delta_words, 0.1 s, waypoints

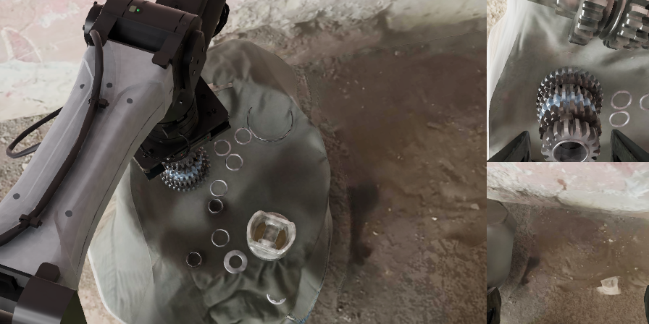R 329 460 312, -16 87 47, 94 -1 33, 98. L -73 695 237, 0 100 -2, 82 1 58, 54. Camera 764, 0 95 30, 100 0 0

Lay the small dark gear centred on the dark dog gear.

R right 0 open 1 L left 11 up 50 near 6 tipnear 1
